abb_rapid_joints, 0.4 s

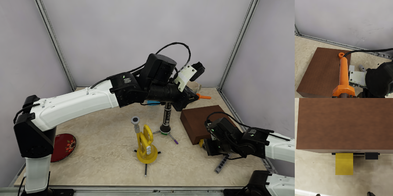R joints 44 55 28 -36 16 28, 194 -280 67, 51 11 -85, 21 -98 0, 45. L joints -70 115 122 -30 0 0, 208 -153 352, 32 -87 -38, -94 -35 0, 9. Camera -170 7 659, 77 0 -64, 0 -100 0
T_ROB_R: MoveAbsJ [43.5,54.5,28.4,-36.0,16.2,27.7], vmax, fine, tool0;
T_ROB_R: g_MoveTo 45.2;
T_ROB_L: MoveAbsJ [-69.5,115.0,122.2,-29.6,0.2,0.4], vmax, fine, tool0;
T_ROB_L: g_MoveTo 9.4;

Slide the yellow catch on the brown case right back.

T_ROB_R: MoveAbsJ [43.7,54.3,27.8,-34.2,17.4,28.7], vmax, fine, tool0;
T_ROB_R: g_MoveTo 45.9;
T_ROB_L: g_MoveTo 2.6;
